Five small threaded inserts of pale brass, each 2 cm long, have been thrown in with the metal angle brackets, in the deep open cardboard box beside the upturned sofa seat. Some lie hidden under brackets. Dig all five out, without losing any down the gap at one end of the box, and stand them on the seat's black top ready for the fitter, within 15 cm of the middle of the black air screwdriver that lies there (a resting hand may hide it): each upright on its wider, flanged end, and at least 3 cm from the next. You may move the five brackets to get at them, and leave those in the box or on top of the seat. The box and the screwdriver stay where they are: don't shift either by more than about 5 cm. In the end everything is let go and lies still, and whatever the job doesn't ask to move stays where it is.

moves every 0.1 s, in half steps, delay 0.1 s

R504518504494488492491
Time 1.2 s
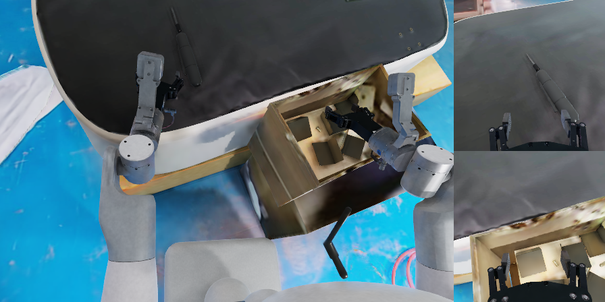C567 R599643337484557580598500520071e632634214 L484647355506529595600499494071e483638213

R509534510487476485491
R519538515487472481487
R519534515487472481491
R519534513487472481489
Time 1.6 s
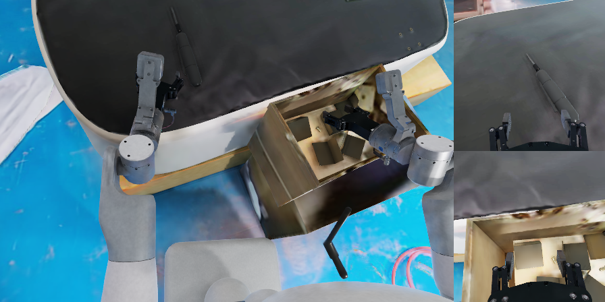C567 R599650338476566571593495536059e643628220 L484647355506529595600499494071e483638213

R519532515489472481493e581432557
R519530515489472479492e574426560
R523528515489472477495
R519524517489472479494
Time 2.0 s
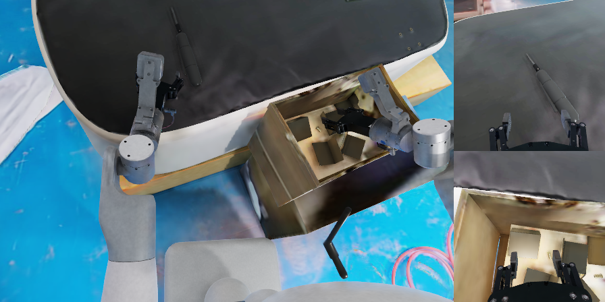C567 R601658339471576558582488556048e657616231 L484647355506529595600499494071e483638213

R519522519489472481500
R517520519491472480495
R517518519491474480500
R515518517491474480500
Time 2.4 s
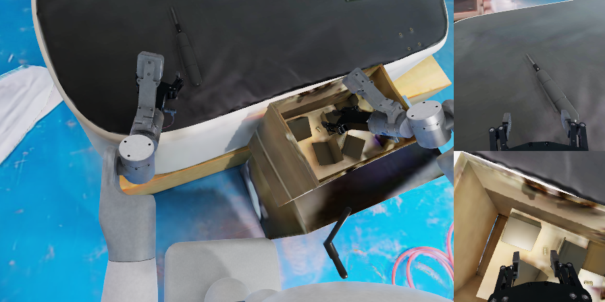C567 R603665341471585544566484574042e662606242 L484647355506529595600499494071e483638213

R513516519491472480500
R511516519491472482500
R509516520491472482500
R509518518491472480500
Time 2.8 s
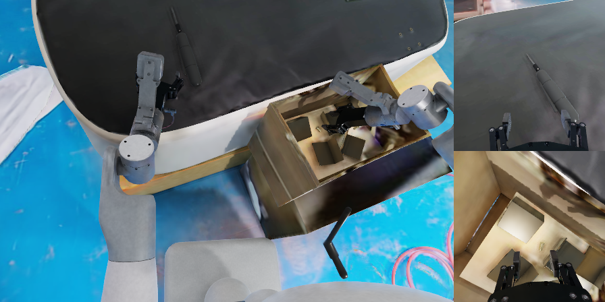C567 R606670342475592531547483587041e660600252 L484647355506529595600499494071e483638213

R507518518491472480500
R505516516491472482500
R505518516491472482500
R505520514491472480500
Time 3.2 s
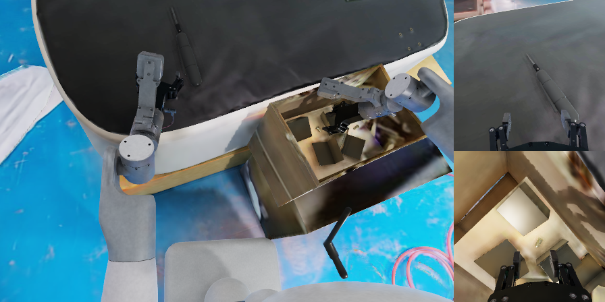C567 R608676344483597519525486596041e656597262 L484647355506529595600499494071e483638213

R503520514491472480500
R503520514493470482500
R503520514493470482500e462478542
R505520510493474482500e462478542
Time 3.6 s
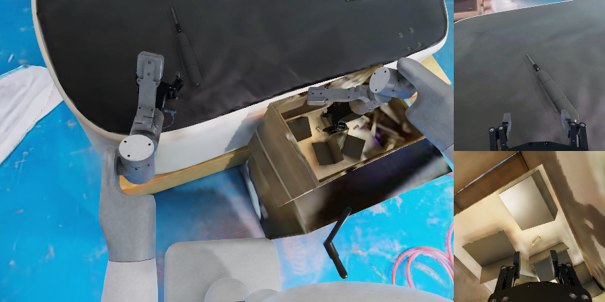C567 R609681345493599510502490600041e649595270 L484647355506529595600499494071e483638213

R505512514495478482500
R503510512495482486500
R498504506498490494500
R500506506498492494500
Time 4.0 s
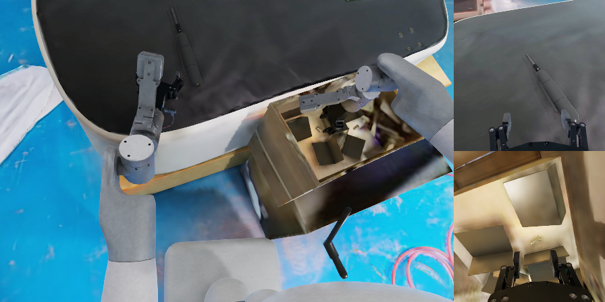C567 R610684347502600505487495599041e643592276 L484647355506529595600499494071e483638213

R504510506497488490500e479486519
R500512506495486490500e473482524
R505506510497484488500
R500502508500490494500
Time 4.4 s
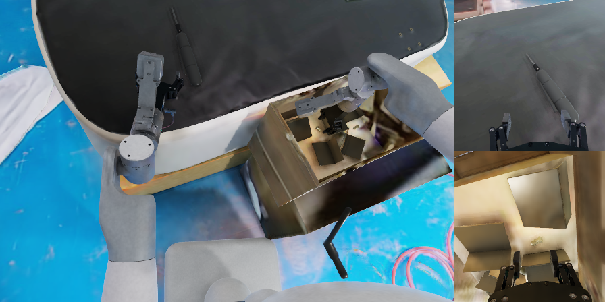C567 R611687347508600503478499598041e639590279 L484647355506529595600499494071e483638213

hold
hold
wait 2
R508510504502488496500
R516522505504476492500
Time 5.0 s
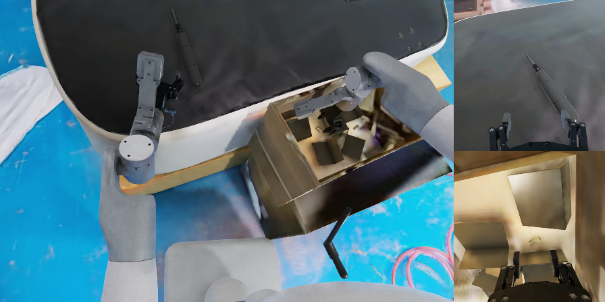C567 R611687348510599503474499597041e637590280 L484647355506529595600499494071e483638213

R516536503502478492500
R512546501500486494500
R506546500500494496500
R502542496
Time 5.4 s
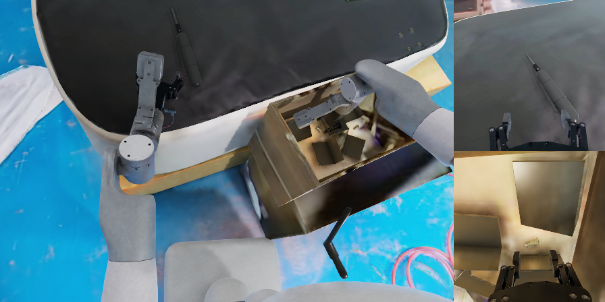C567 R614694350514599507462499592041e635592280 L484647355506529595600499494071e483638213

R500534494
R500526494e484504505
R500516496498498500460e488498505
R502506500500498498460
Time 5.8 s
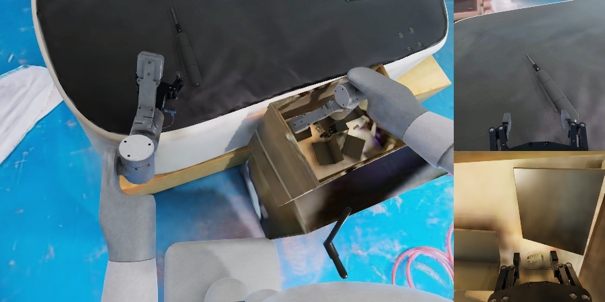C567 R614700349514599506461500592035e632594280 L484647355506529595600499494071e483638213

R500502502500500500471
R500502500500500500480
R500482498500500500480
R500462498500500500480
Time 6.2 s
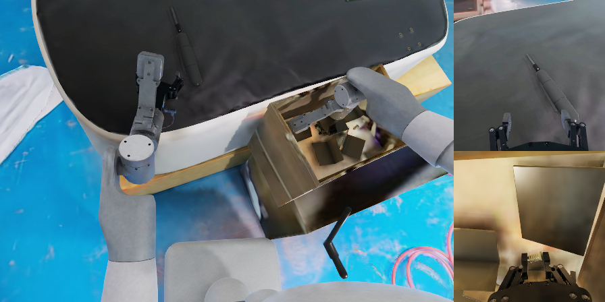C567 R614700349514599506461500592020e632594281 L484647355506529595600499494071e483638213

R502448502
R502446504
R500468504
R500488504
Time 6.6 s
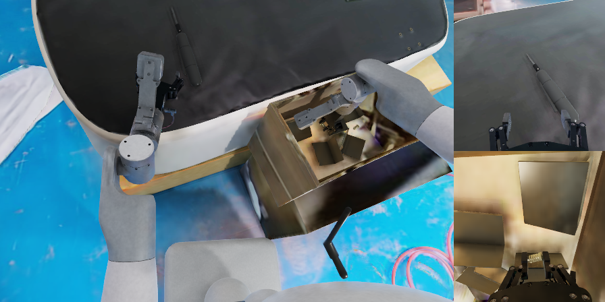C567 R614691349514599506461500592020e636589280 L484647355506529595600499494071e483638213

hold
hold
R475462489502514508490
R451426481507526516490
R437408488509528518490
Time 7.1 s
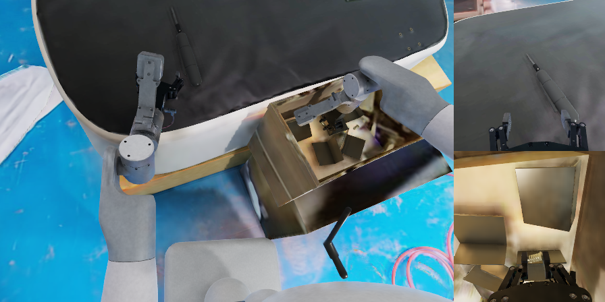C567 R611686348511599507468497595020e639587280 L484647355506529595600499494071e483638213

R437410490509530518490
R426414500511530519490
R422420505509530520490e506472504
R415432513509528520490e491478513
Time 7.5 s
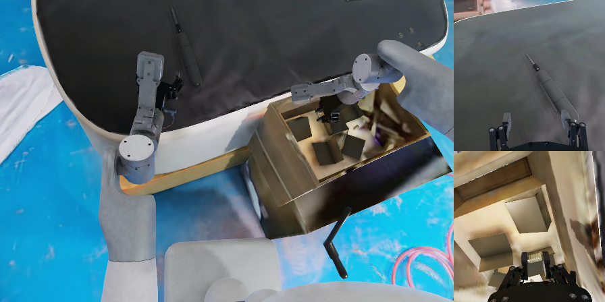C567 R596669346500599511492489599020e644583278 L484647355506529595600499494071e483638213

R413438523511526517490
R413458521509524518490
R421476521505520516490
R429490516503518514490
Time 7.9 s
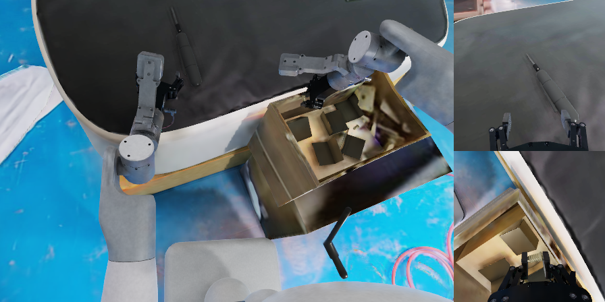C567 R580657350490598519513482598020e641581280 L484647355506529595600499494071e483638213

R431498518505518514490
R427506518503518514490
R429512516501520514490
R429520516503520514490
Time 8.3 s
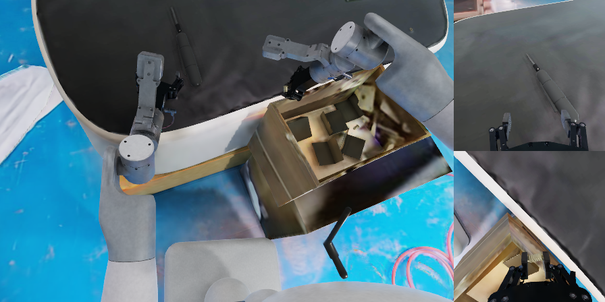C567 R566656355484596525529481594020e633587283 L484647355506529595600499494071e483638213

R429530516501518514490
R429536512499518516490
R433540512501518516490
R436550508501518516490
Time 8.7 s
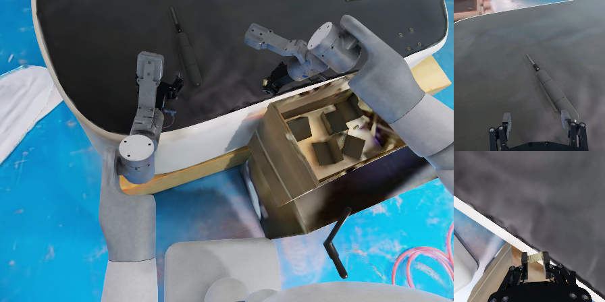C567 R553660361478593530544482588020e622596283 L484647355506529595600499494071e483638213

R436554506501520514490
R460536498498512508490
R462542494497508510490e471518492
R462552508501512512490e463522490
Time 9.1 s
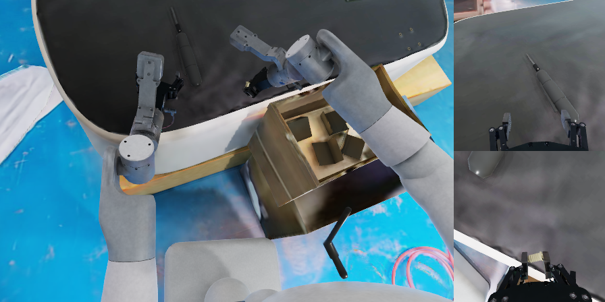C567 R543667363474590534555485582020e613604280 L484647355506529595600499494071e483638213

R470548504500510506490
R480544497498504504490
R486546505
R496538502
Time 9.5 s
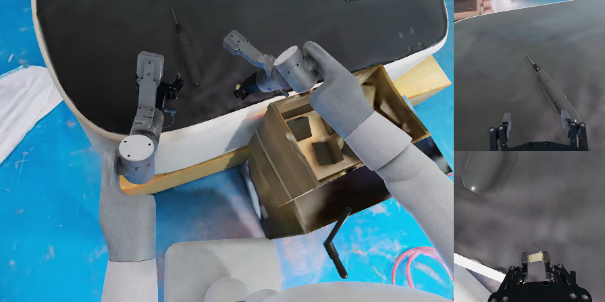C567 R538675365471588537560487579020e607607279 L484647355506529595600499494071e483638213

R498522498
R498510500500500500514
R500506498500502500509
R500502498500500500507
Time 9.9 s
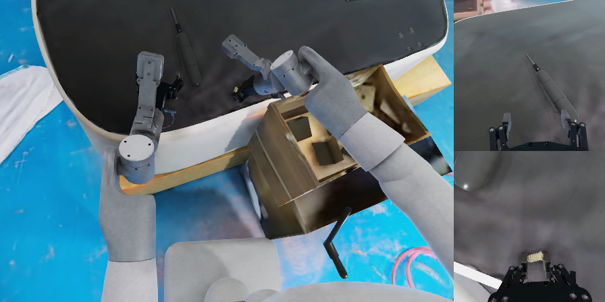C567 R538679366471588537560487579025e605607279 L484647355506529595600499494071e483638213

R498502496e506492506
R502484494e516490507
R508464494
R504454492
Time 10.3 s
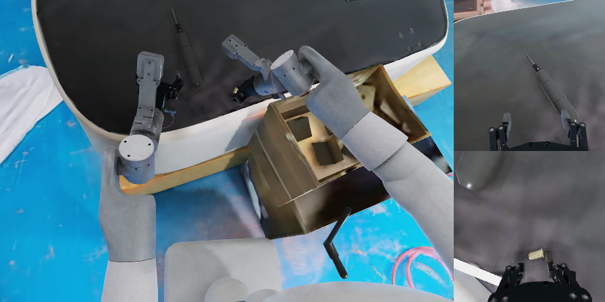C567 R538677364471589536560487579029e607606279 L484647355506529595600499494071e483638213

R503452490
R502470494
R500490498
hold
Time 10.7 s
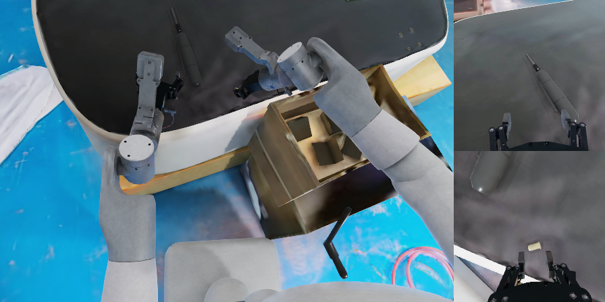C567 R538670363471588537560487579029e610606279 L484647355506529595600499494071e483638213

hold
hold
hold
hold
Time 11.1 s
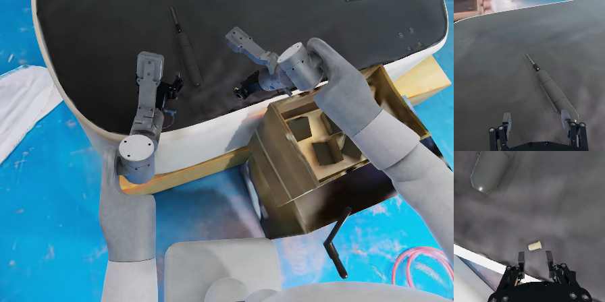C567 R538670363471589536560487579029e611606279 L484647355506529595600499494071e483638213

R524482497 L522508501500502502479
R548464491 L544514503500506504479
R564458492502502500500 L558520503500508504486
R542474496 L536514502
